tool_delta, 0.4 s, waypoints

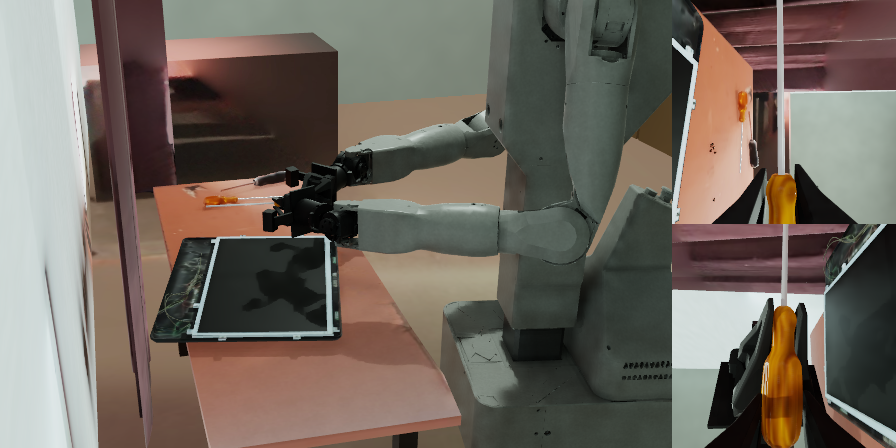R -72 707 1780, -52 7 -85, -1 100 9, 24. L -128 708 1765, -67 8 74, -2 -100 8, 17. Base. Camera 877, 0 39 92, 100 0 0

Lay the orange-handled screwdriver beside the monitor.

R500501500499500499539 L500500500500500500483 B500500500
